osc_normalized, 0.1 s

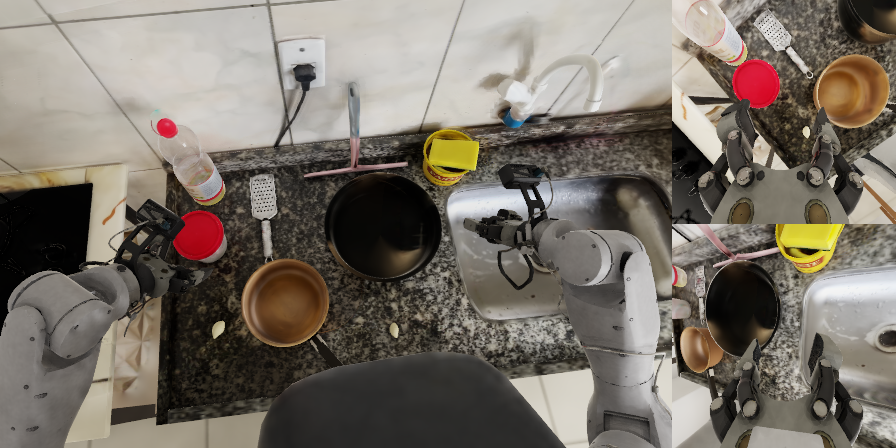R 443 -300 165, 57 29 -77, 5 -94 -33, 70. L 427 265 189, 48 -39 -79, -62 -79 1, 81. Camera 185 21 908, 36 -4 -93, -12 -99 0

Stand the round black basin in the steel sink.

[0.026, 0.048, -0.085, 0.047, 0.071, -0.030, 0.24, -0.026, -0.092, -0.060, 0.047, 0.068, -0.114, 0.08]
